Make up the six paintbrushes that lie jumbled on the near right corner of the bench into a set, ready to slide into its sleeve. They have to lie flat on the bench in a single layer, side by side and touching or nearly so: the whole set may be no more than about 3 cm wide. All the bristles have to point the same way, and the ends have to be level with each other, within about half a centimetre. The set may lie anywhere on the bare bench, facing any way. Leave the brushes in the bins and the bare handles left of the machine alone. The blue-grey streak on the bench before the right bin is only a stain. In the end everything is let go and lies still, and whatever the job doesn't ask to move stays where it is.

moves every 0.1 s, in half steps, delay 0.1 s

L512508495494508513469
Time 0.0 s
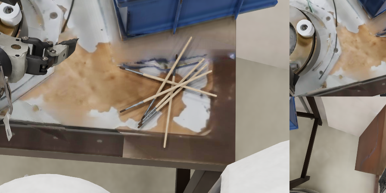C566 R617641364491557581599501510121e664645260 L472668349526559577594502466120e469655227

L524514490488516528469
L534514489487522532479
L537514487487524532495
L539518486486526529500
L543518487486526529500
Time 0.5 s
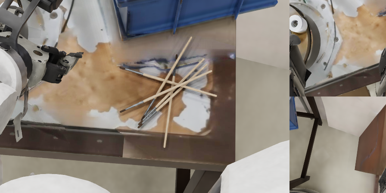C566 R617641364491557581599501510121e664645260 L477672346521572566585519452090e462654230

L545520486486528529500e439480535
L550522483486528527500e431474541
L551526481484530527500
L555528480483530524500
L555526482483530522500e449476573
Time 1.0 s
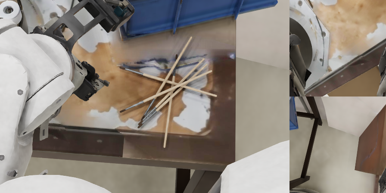C566 R617641364491557581599501510121e664645260 L488679341515585550565529430090e449649241

L555528480483530522500e449472581
L549530478483532524500
L553528479482534520500
L550526485482534520500e447430626
L541524486484532520500e462422633
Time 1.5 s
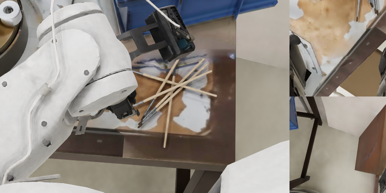C566 R617641364491557581599501510121e664645260 L502686334510595531538525411090e439643262

L534522489484534520500
L532518490483532516500
L519510499491520510500e506462568
L515508500491518510500e509466558
L514510495489520509500
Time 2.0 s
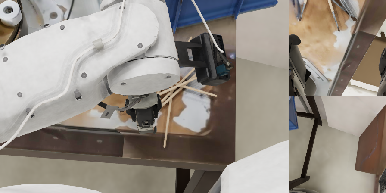C566 R617641364491557581599501510121e664645260 L510691331504599516512515402090e436630286

L517508498490518508500
L513506497493512504500e512476539
L510504501495512505500
L506504500495512505500
L511506497493510504500
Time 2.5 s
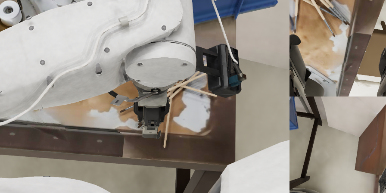C566 R617641364491557581599501510121e664645260 L513693329500600508498508400090e440625296

L509506496493510504500e512474532
L509506498493512504500e511472534
L506504502495512503500
L506502502498546501500
L502500501498580501500e501470519
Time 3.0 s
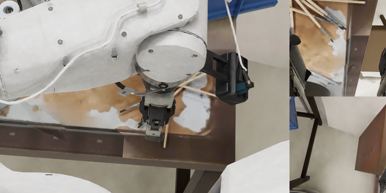C566 R617641364491557581599501510121e664645260 L515694328498600502483501401090e443620302

L499500502500592500500e499464520
L495498505502594501500
L494500500501592502500
L493498502501592502500
L484496506503604505500e564322563
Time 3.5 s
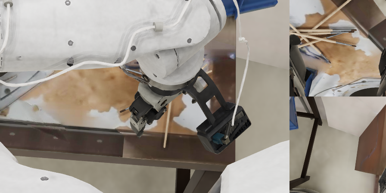C566 R617641364491557581599501510121e664645260 L518695328502600502420503440090e445606309

L474496505502618509500e566348545
L469496500501630511500e573358535
L464496496501638513500e584364527
L460496495498604514500e564400517
L457496497498562516500e540438507
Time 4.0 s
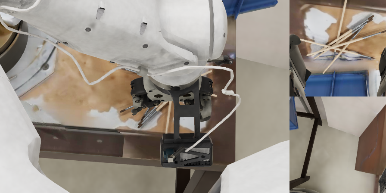C566 R617641364491557581599501510121e664645260 L519695329506600503401506511090e456582318

L474498503500514508500
L496500501
hold
hold
hold
L514506518502506501460
